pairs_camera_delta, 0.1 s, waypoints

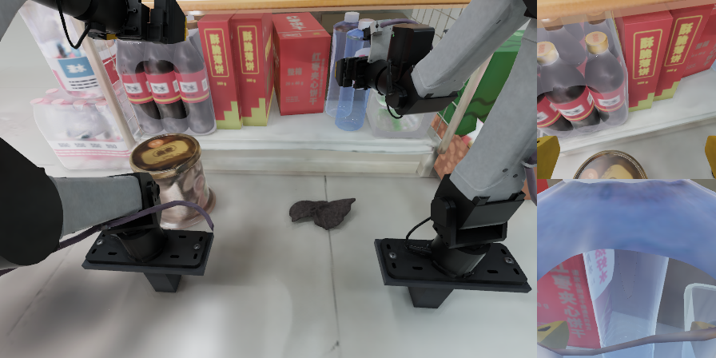R 218 -273 660, -18 -56 81, 98 -15 11, 76. L -198 -252 466, 26 -19 95, 96 16 -23, 93. Camera 410, -4 -75 -67

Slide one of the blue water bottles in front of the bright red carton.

R: position x=+0 y=-6 z=-11 rotation rx=+2.3 ry=-0.3 rz=+0.3 grip=-40 | L: position x=+0 y=+0 z=+0 rotation rx=+0.2 ry=+0.0 rz=-0.1 grip=+1
